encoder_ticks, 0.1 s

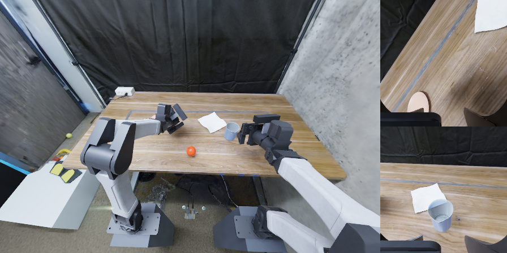R joints -4 63 35 5 -14 -3, 349 -237 142, 91 18 -38, 17 -98 -5, 74. L joints -13 107 65 5 0 45, 491 171 68, 78 -18 -60, -57 -60 -57, 73. Camera -57 23 636, 68 2 -73, 3 -100 0
2000,2760,2441,2109,1885,2015,74,1904,3262,2789,2106,2047,2559,73

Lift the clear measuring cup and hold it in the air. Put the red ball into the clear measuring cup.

1984,2792,2359,2315,1825,2006,74,1868,3188,2775,1997,2032,2466,74
